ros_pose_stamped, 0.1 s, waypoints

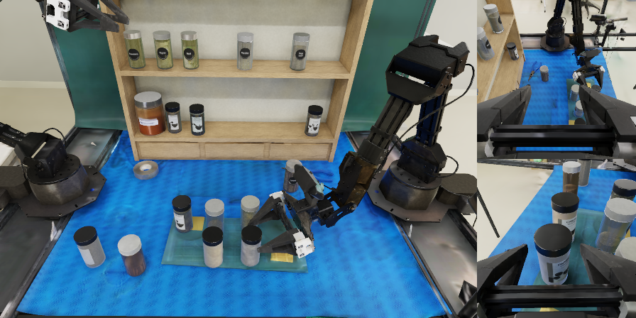R -186 -47 80, -26 93 -26, 96 27 1, 62. L -2 227 464, -1 -94 -35, -100 1 1, 53. Camera -621 5 603, 81 -1 -59, 0 -100 2
right_pose: {position: {x: -0.1857, y: -0.0471, z: 0.0799}, orientation: {x: -0.478, y: -0.636, z: -0.367, w: 0.483}}
right_gripper: {position: 0.0616}
left_pose: {position: {x: -0.0018, y: 0.2275, z: 0.4640}, orientation: {x: 0.581, y: -0.581, z: 0.400, w: 0.407}}
left_gripper: {position: 0.0530}

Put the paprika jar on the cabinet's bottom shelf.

right_pose: {position: {x: -0.1893, y: -0.0382, z: 0.0731}, orientation: {x: -0.473, y: -0.630, z: -0.372, w: 0.491}}
right_gripper: {position: 0.0624}
left_pose: {position: {x: -0.0013, y: 0.2273, z: 0.4643}, orientation: {x: 0.581, y: -0.580, z: 0.402, w: 0.405}}
left_gripper: {position: 0.0541}
